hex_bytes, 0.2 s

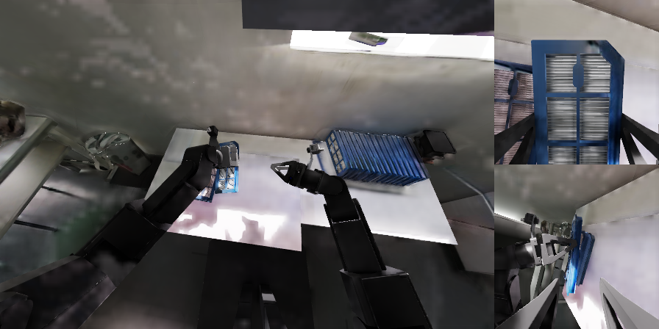R 84 458 229, -80 32 51, 47 86 20, 43. L -90 512 294, 30 86 41, 95 -31 -4, 86. Base. Camera 634, -3 88 47, 100 3 0

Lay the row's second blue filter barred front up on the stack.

8008008008008008008ED7EC6AA7AE8E578F8C5488800800800
